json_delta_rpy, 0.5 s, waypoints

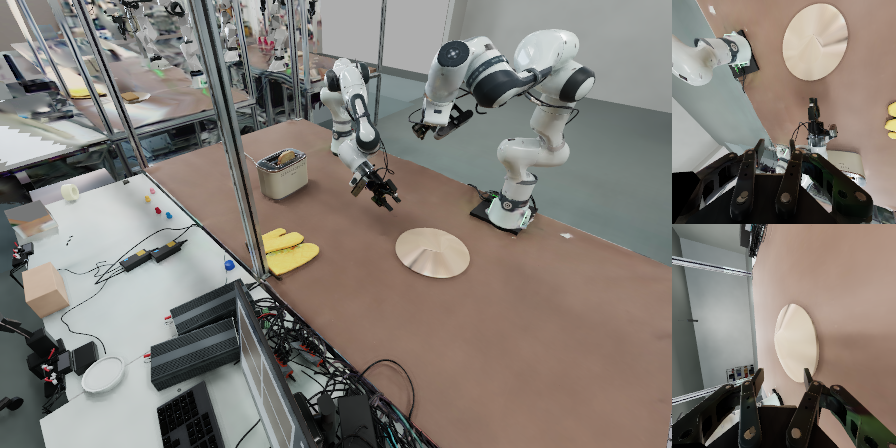R 410 193 137, -5 87 -50, 2 -50 -87, 62. L 433 296 497, -49 -37 -78, 87 -30 -40, 40. Camera 1385 832 925, -55 -56 -61, -71 70 0

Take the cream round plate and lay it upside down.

{"done": true}
